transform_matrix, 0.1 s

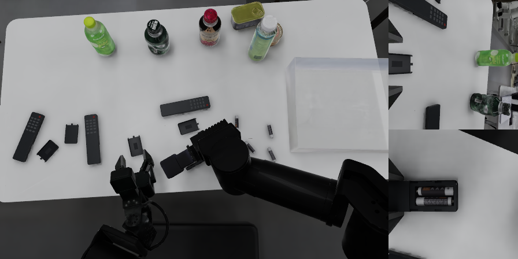R 409 -28 14, 1 -2 -100, 87 50 0, 38. L 383 180 66, 82 22 -53, 25 -97 0, 56. Camera 304 1 853, 20 2 -98, 1 -100 -2
right matrix: -0.500 0.866 0.010 0.409 0.866 0.500 -0.020 -0.028 -0.022 -0.001 -1.000 0.014; gripper: 0.038
left matrix: 0.513 0.255 0.819 0.383 0.135 -0.967 0.216 0.180 0.847 0.000 -0.531 0.066; gripper: 0.056

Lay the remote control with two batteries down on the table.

right matrix: -0.502 0.865 0.010 0.409 0.865 0.502 -0.016 -0.026 -0.019 0.001 -1.000 0.014; gripper: 0.020
left matrix: 0.513 0.255 0.819 0.383 0.136 -0.967 0.216 0.180 0.847 0.001 -0.531 0.066
